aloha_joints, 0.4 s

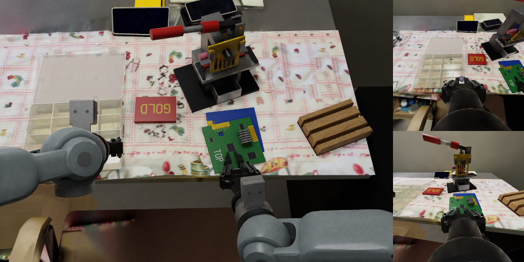R joints -4 46 -73 114 80 13 68, 500 -101 16, 85 5 -53, 5 -100 -2, 16. L joints 134 42 -82 -114 -138 7 -52, 516 183 76, 50 -2 -87, -3 -100 0, 19. Camera 111 13 876, 47 -3 -88, -7 -100 0
[2.332, 0.726, -1.438, -1.982, -2.404, 0.125, -0.900, 0.19, -0.071, 0.801, -1.275, 1.994, 1.388, 0.221, 1.183, 0.16]

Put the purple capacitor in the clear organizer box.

[2.322, 0.698, -1.433, -1.987, -2.408, 0.127, -0.904, 0.00, -0.079, 0.800, -1.281, 1.989, 1.401, 0.214, 1.186, 0.16]
